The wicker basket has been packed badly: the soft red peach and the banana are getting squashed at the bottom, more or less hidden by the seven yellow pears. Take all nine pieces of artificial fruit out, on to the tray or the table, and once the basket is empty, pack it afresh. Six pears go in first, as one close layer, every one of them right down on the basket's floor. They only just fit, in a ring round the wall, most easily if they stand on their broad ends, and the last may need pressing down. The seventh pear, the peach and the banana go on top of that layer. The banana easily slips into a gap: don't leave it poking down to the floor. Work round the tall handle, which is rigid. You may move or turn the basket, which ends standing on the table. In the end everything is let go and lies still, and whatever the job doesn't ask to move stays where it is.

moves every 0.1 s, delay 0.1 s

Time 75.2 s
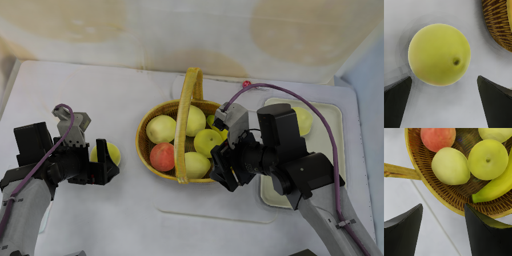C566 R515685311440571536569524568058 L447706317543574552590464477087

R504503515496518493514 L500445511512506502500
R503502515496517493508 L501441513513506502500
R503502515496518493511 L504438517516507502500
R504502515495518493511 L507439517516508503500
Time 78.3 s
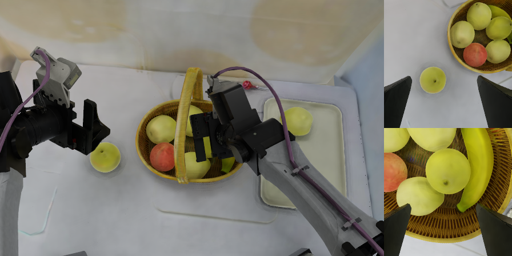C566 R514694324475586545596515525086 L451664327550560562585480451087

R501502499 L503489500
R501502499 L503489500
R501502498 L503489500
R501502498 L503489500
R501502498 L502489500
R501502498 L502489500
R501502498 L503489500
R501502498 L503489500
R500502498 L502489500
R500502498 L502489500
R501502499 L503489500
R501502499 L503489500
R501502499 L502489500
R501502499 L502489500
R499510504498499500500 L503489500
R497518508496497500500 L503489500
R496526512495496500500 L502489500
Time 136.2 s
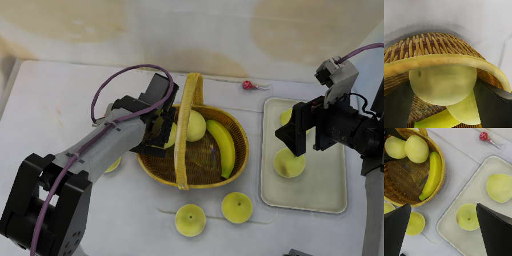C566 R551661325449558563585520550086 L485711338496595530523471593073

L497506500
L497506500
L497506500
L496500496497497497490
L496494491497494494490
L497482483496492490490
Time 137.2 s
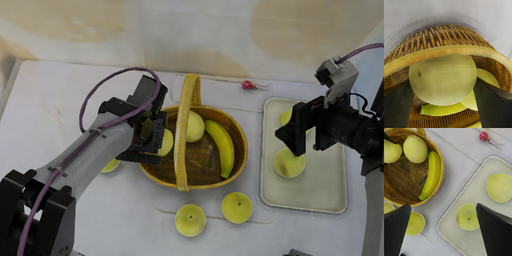C566 R551661325449558563585520550086 L481701326504598519512480597073

L506426492504504486490
L495433504507508486490
L484442507508511487490
L474459509507512488490
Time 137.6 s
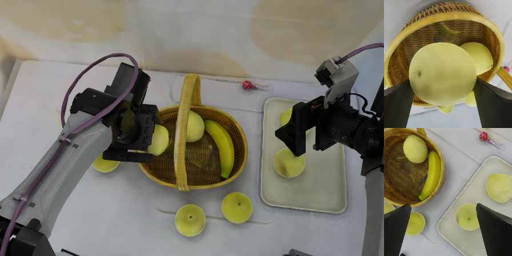C566 R551661325449558563585520550086 L475687327513597520511478597073

L472471510507513488490
L471477509507513488490
L483479506506512490490
L484484507505512491490
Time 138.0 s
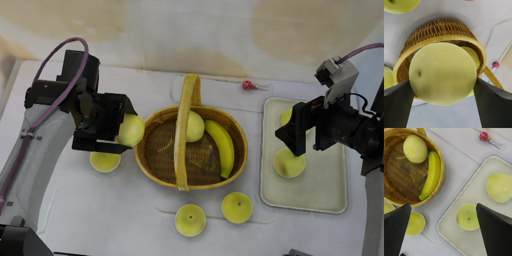C566 R551661325449558563585520550086 L464684330521595521514476596073

L481491509505511492490
L472496512504509492490
L480494510504508493490
L480495510504508494490
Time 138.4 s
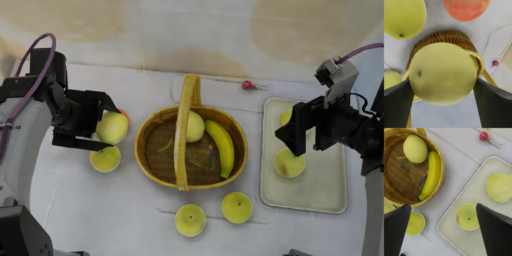C566 R551661325449558563585520550086 L454687332527594519518476595073

L478497511505508494490
L471501513504507494490
L479499511504506495490
L480502511504506495490
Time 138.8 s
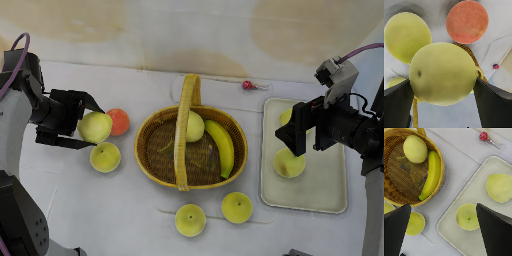C566 R551661325449558563585520550086 L443692334531594516520477595073

L479504512505506495490
L473510514504505495490
L480506513505504496490
L483508514506504497490
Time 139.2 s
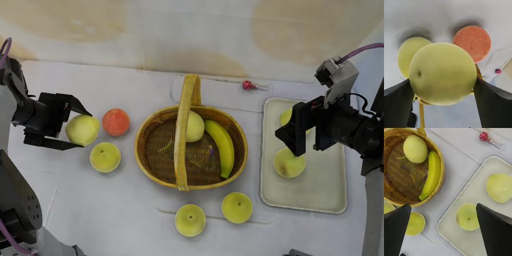C566 R551661325449558563585520550086 L434700335535593513522478595073

L486508515506504497490
L485511515505503497490
L489506513505503498490
L493503513506502498490
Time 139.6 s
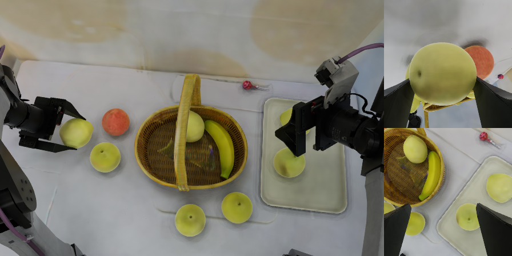C566 R551661325449558563585520550086 L430706336537592511523479595073

L495501513507502499490
L497502512506501498490
L498502509504501498490
L500501507503500497490
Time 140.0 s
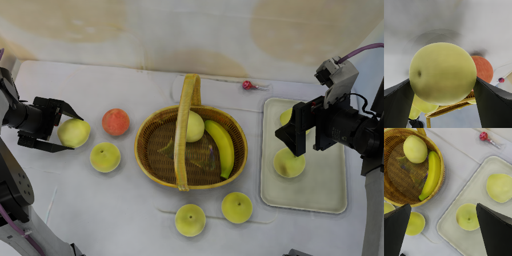C566 R551661325449558563585520550086 L428709338536592514525476594073

L501501506503500497490
L502501506503500497490
L503502505503500497490
L503504503502500497490
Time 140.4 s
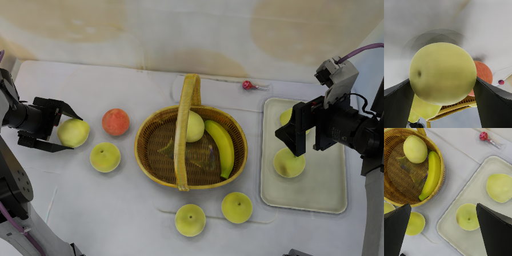C566 R551661325449558563585520550086 L427711339535592515525475594073

L504501502501500497490
L504500502501500497490
L504499502501500497490
L504499502501500497490
L504499502501500497490
L504499502501500497490
L504499502501500497490
L504499502501500497490
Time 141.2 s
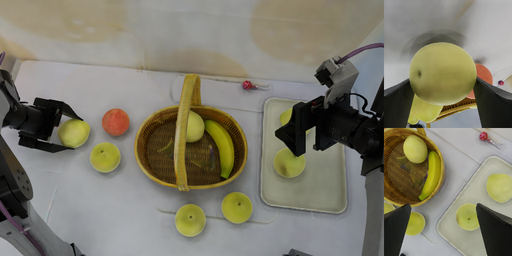C566 R551661325449558563585520550086 L427712339537592515524475594073

L504499502
L502499501
L502499501
hold
